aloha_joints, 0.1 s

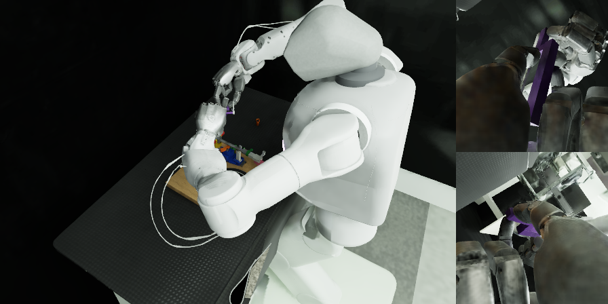R joints 118 -41 -35 95 -62 5 24, 416 -4 326, -39 57 -73, -81 -58 -2, 7, tips -38 -89 191, -35 -101 190, -21 -77 97, -3 -80 91, 17 -87 79. L joints 78 -59 -5 103 -120 -56 16, 400 45 350, 31 -83 -46, 28 -38 88, 22, tips -43 85 193, -41 112 193, -20 80 101, 0 82 92, 19 85 84. Camera -75 837 1086, 35 -61 -71, -86 -51 1
[1.354, -1.032, -0.082, 1.795, -2.095, -0.980, 0.283, 0.22, -0.043, 0.085, 0.193, -0.041, 0.112, 0.193, -0.020, 0.080, 0.101, 0.000, 0.082, 0.092, 0.019, 0.085, 0.084, 2.063, -0.721, -0.605, 1.656, -1.076, 0.093, 0.415, 0.08, -0.038, -0.089, 0.191, -0.035, -0.101, 0.190, -0.021, -0.077, 0.097, -0.003, -0.080, 0.091, 0.017, -0.087, 0.079]

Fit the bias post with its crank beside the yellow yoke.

[1.354, -1.032, -0.081, 1.795, -2.095, -0.980, 0.283, 0.22, -0.043, 0.085, 0.193, -0.041, 0.112, 0.193, -0.020, 0.080, 0.101, 0.000, 0.082, 0.092, 0.019, 0.086, 0.084, 2.063, -0.721, -0.605, 1.656, -1.076, 0.093, 0.415, 0.00, -0.038, -0.089, 0.191, -0.035, -0.101, 0.190, -0.021, -0.077, 0.097, -0.003, -0.080, 0.091, 0.017, -0.087, 0.079]
